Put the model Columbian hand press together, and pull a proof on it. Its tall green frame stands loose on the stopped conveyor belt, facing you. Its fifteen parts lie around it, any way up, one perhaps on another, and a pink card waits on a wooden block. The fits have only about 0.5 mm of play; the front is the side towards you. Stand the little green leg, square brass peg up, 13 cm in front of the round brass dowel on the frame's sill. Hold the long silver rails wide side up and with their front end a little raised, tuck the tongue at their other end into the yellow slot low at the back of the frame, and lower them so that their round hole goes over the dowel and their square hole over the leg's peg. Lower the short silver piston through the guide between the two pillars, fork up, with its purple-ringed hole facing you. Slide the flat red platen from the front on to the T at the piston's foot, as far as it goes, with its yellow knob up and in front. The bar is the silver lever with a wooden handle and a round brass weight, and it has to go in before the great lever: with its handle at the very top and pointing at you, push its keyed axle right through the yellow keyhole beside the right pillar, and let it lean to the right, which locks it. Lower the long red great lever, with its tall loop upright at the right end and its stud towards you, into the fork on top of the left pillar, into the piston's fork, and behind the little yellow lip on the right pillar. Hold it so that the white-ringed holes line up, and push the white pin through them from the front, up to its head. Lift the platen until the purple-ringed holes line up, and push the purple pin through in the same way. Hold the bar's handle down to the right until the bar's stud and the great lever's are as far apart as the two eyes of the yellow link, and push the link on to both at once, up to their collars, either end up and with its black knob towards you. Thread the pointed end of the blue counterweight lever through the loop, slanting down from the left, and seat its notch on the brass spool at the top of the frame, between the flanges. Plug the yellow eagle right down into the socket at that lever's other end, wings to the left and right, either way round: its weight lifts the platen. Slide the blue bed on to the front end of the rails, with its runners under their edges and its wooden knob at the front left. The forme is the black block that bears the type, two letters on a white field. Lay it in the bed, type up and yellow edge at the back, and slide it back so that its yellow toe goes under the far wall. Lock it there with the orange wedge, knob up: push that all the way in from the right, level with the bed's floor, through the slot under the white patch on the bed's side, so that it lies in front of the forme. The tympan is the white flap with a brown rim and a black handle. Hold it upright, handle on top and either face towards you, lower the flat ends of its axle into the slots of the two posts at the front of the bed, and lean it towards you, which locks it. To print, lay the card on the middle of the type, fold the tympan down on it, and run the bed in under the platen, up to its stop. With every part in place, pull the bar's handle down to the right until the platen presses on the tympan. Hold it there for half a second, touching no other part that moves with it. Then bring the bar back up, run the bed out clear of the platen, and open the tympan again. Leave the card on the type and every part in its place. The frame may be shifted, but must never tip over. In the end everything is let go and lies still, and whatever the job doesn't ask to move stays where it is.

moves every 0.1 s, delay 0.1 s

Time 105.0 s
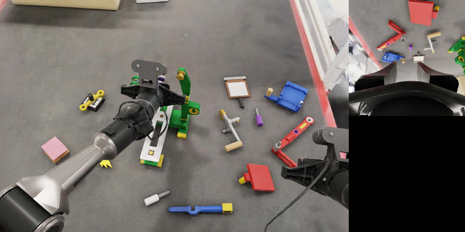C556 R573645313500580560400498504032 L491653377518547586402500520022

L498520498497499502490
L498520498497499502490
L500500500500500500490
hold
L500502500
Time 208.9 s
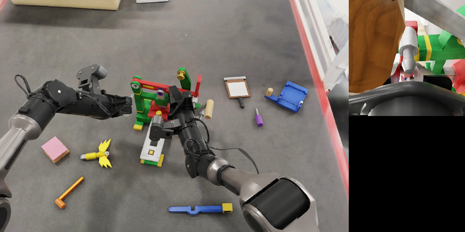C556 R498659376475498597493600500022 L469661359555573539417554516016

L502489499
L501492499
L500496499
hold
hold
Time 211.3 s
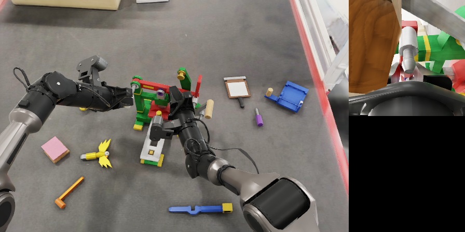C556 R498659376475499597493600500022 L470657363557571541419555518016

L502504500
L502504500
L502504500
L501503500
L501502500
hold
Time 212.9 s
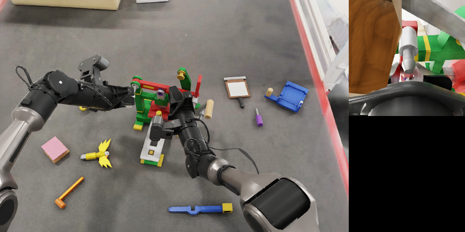C556 R498659376475499597493600500022 L471657363557572540419556516016

L501496505
L502496507
L503495508
L503494508
L503494508
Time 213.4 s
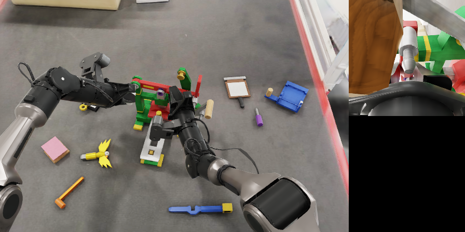C556 R498659376475499597493600500022 L471657366557572539418556516016

L503494508
L503494510
L500500500500500500490
L500500500
hold
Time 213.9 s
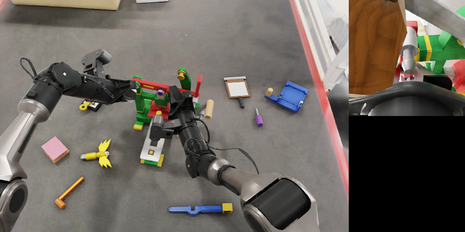C556 R499659376475498597492600500022 L471657368557573538418555516016

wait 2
L500502500
L501505502
L501505502499500500490
L502504504
L503504506
L503504508
L503504508501500500490
L502502508
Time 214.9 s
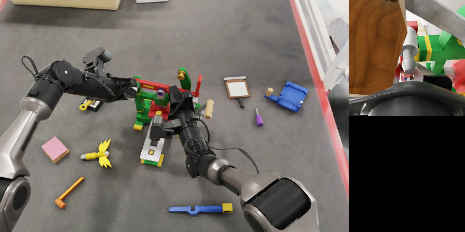C556 R499659376475498597492600500022 L472657369557573538418556516016

L500500500500500500490
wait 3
L501500504
L502500506502499499490
L503500508503499499490
L504500510503499499490
L503500510503499499490
L502501511503499500490
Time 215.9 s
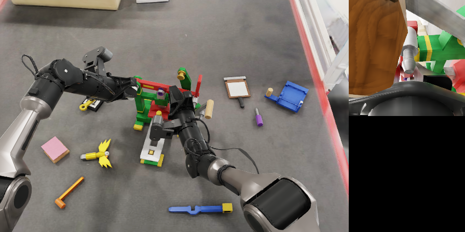C556 R499659376475498597492600500022 L472657370557573538418556516016

L502500510
L501500507
L501500503
L500500503
L500500503
L501500503
L500500503
L500500503
R499509499498500499514 L500501501500500500514
R499518498494499498510 L500503500500500500510
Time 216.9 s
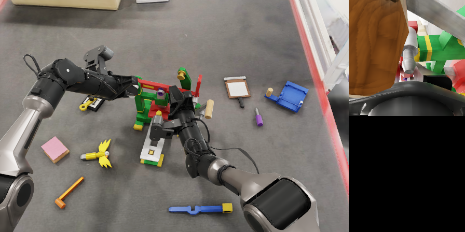C556 R499659376475498597493600500022 L472658372557572539418556516017

R498516498494499498523 L499501499500500501523
R499511498495500500515 L498496497501500501515
R500507500497500501508 L498494496501500501508
R501510501496500500500 L497494497
R504510493497501500500 L490489494
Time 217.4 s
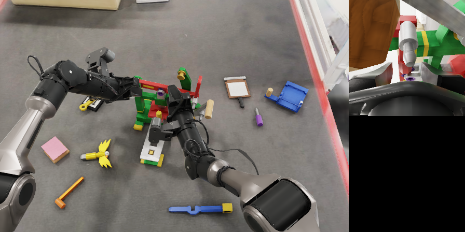C556 R497660374474500597494600498046 L473660372557573538418555516041

R506510484 L483485491500500501500
R510514475496501501500 L477479485
R513515470495501503500 L472475481500499502500
R516511470493502508500 L466476477501497506500
R518510471490504512500 L462478475503495509500
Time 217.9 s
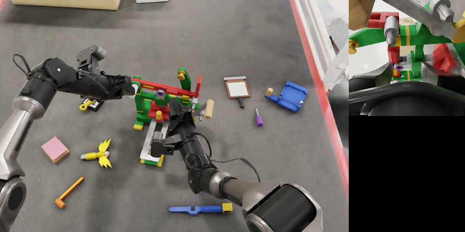C556 R499665365473506596496600493046 L467654369555573540417554515042

R516509479491504511500 L466484479503495508500
R517513479489505511495 L466488478503494509500
R518518477487505512495 L464491476503493510500
R518520476486505512500 L463492476503493511500
R520522475485506512500 L461493474503493511500
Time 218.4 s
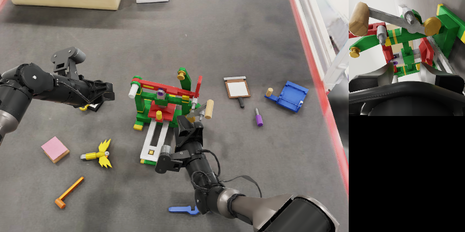C556 R504668353475515596482596480042 L455648359544577545411543513042

R522523473485506512500 L461495473504493511500
R522524474485507511500 L462498474503493511500
R524525480485508511495 L462500473503493512500
R526525486485509511495 L462502472503493512500
R527525489486509511500 L463503473503493512500
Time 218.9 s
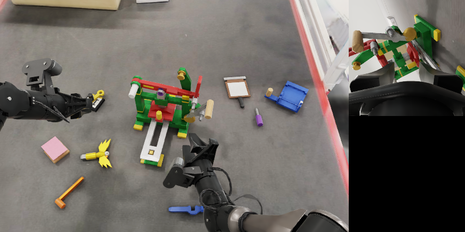C556 R511673342479526594466589468039 L443644347530580552405530509042

R523522498487508512500 L464504472503493512500
R519519506488507513500 L464504471504493512500
R517517511488507513500 L464505471504493512500
R517521514487507513500 L466506470504494512500
R517524517487507512500 L467506469504494512500
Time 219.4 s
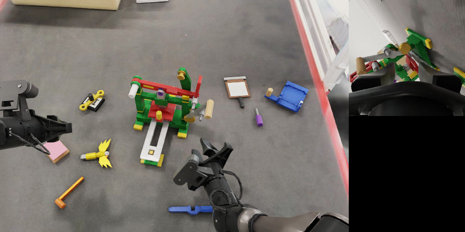C556 R518677342482536592448575460038 L430642331515579560401516504042

R518525519487508512500 L468507468504494512500
R520526520486509512500 L469508467504494512500
R522527520486509513500 L471510467504494512500
R521525519487509512500 L473511470504495511500
R526526520486511514500 L479511485502496508500
